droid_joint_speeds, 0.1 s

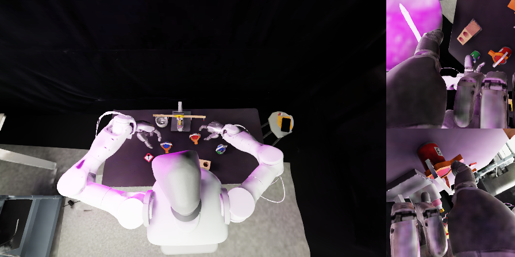R joints 83 -48 -25 80 -77 -14 25, 453 -122 91, -16 56 -81, -91 -41 -10, 64, tips -50 -61 196, -47 -141 201, -24 -81 96, -2 -80 90, 17 -88 80. L joints 111 -71 -16 103 -80 45 29, 338 189 285, -60 -29 -75, 74 -57 -36, 53, tips -48 66 189, -47 135 195, -24 86 93, -4 87 86, 15 92 76. Camera 41 -14 1267, 36 -2 -93, -3 -100 2

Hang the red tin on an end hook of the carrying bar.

[-0.20, 0.51, 0.04, -0.63, 0.21, 0.34, 0.27, 0.29, 0.000, 0.000, 0.000, 0.000, 0.000, 0.000, 0.000, 0.000, 0.000, 0.000, 0.000, 0.000, 0.000, 0.000, 0.000, 0.00, 0.00, 0.00, 0.00, 0.00, 0.00, 0.00, 0.41, 0.000, 0.000, 0.000, 0.000, 0.000, 0.000, 0.000, 0.000, 0.000, 0.000, 0.000, 0.000, 0.000, 0.000, 0.000]
